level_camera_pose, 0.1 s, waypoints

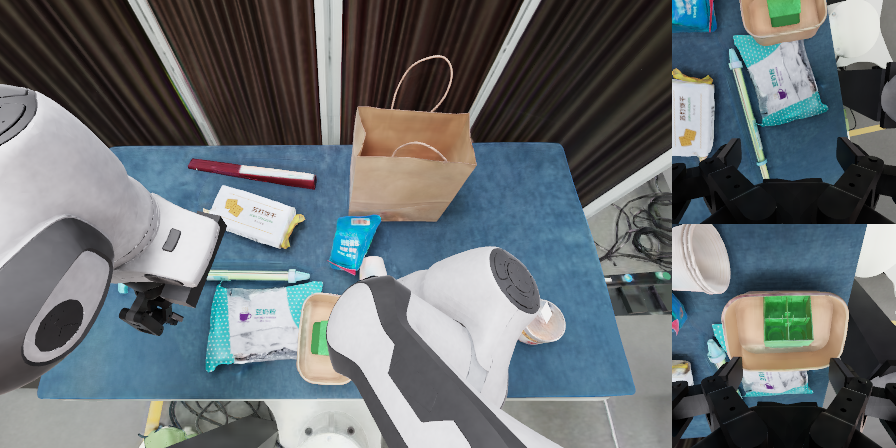R 21 629 82, -46 89 -3, -5 -6 -100, 77. L -204 481 122, -1 100 -3, -22 -3 -98, 85. Camera 776, 0 92 40, 100 0 0
R505657270454589497495494400077 L449620281499600497478497402085

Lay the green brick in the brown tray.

done
